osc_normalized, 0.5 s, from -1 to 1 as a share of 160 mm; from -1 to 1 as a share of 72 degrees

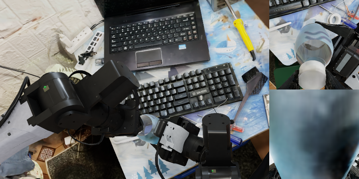R 195 -82 691, 40 83 -38, 92 -36 17, 64. L 176 -43 815, 10 -27 -96, 0 -96 27, 31. Camera -3 -202 1434, 39 24 -89, 9 -97 -22

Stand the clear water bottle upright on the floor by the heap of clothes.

[0.003, -0.001, 0.001, 0.000, 0.000, 0.000, -0.06, -0.002, 0.001, 0.002, 0.061, -0.186, -0.668, 0.66]
